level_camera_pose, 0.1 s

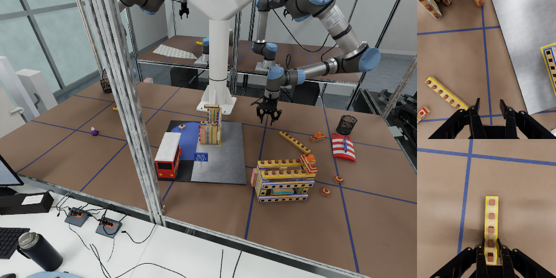R -611 823 1396, 0 100 0, -22 0 -98, 32. L 342 717 1051, 1 100 0, -91 1 41, 54. Camera 842, 0 62 78, 100 0 0
R347706599500600500478500402032 L586679513501600500409501541054

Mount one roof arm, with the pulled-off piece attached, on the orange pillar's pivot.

R347706599500600501478500402000 L611686501500600500400500502054
